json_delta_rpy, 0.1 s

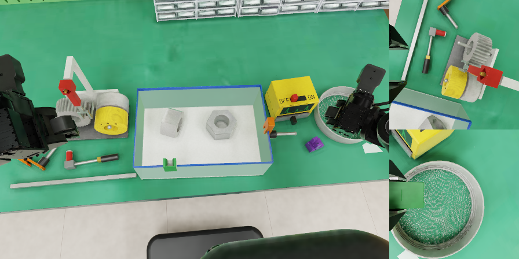R 489 -416 98, 34 -32 -88, -59 -80 6, 34. L 432 323 280, 33 -2 -95, 27 -96 11, 41. Camera 151 58 862, 41 -4 -91, -10 -99 0

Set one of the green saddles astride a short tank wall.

{"right": {"position": {"x": -2.7, "y": 9.2, "z": 4.7}, "rotation": {"roll": -1.8, "pitch": -1.1, "yaw": 1.4}, "grip": 0.00}, "left": {"position": {"x": -2.7, "y": -15.0, "z": 4.0}, "rotation": {"roll": -1.5, "pitch": 0.8, "yaw": 2.0}}}
